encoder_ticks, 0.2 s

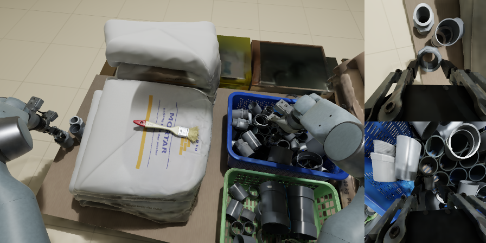R joints -136 -70 38 53 99 -19 -46, 622 -337 149, 8 10 -99, 78 -62 0, 42. L joints 146 48 -16 -38 -130 18 49, 528 648 117, 20 -3 -98, -18 -98 0, 51. Camera 110 -5 1036, 53 8 -84, 14 -99 0
497,1247,2483,2656,3176,1830,1523,42,3707,2597,1862,1614,568,2258,2603,51

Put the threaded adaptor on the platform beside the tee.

488,1248,2484,2651,3177,1835,1525,40,3744,2595,1847,1639,557,2254,2601,10
